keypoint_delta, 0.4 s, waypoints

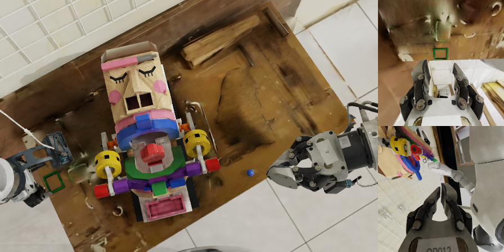R 129 784 132, -93 28 -23, 16 -25 -96, 0. L -310 1059 159, 22 97 12, 47 0 -88, 56. Camera 1114, 0 97 26, 100 0 0

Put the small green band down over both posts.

L510543507502501496499500504
